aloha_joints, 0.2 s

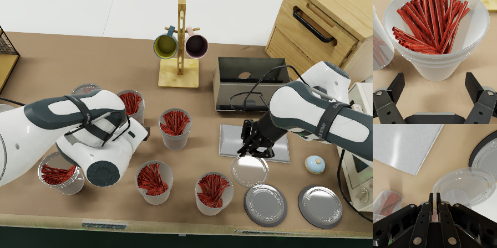R joints 31 -15 -17 -144 28 122 64, 376 -177 111, -17 43 -89, -90 -44 -4, 9. L joints -15 -6 -13 -149 111 159 -132, 482 187 56, 76 4 -65, 4 -100 -1, 88. Camera 2 6 857, 53 -1 -85, 3 -100 4
[-0.265, -0.112, -0.227, -2.599, 1.941, 2.778, -2.295, 1.00, 0.546, -0.265, -0.288, -2.511, 0.497, 2.137, 1.110, 0.10]

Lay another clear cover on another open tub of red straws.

[-0.271, -0.040, -0.234, -2.563, 2.010, 2.726, -2.388, 1.00, 0.556, -0.194, -0.280, -2.373, 0.520, 2.073, 1.213, 0.00]
